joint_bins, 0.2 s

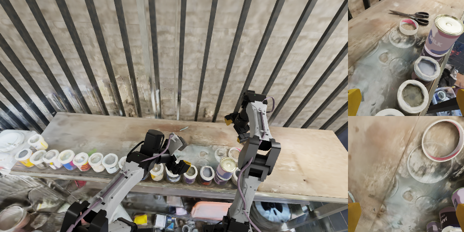R joints -16 121 121 -85 -6 57, 412 -307 183, 12 7 -99, -94 -30 -14, 94. L joints -25 73 50 -18 39 19, 270 -30 209, 27 -81 -51, -91 -39 13, 94. Camera -105 36 872, 68 -4 -73, -5 -100 1

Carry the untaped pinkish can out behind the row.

128 133 133 126 128 133 255 122 141 127 144 135 132 255
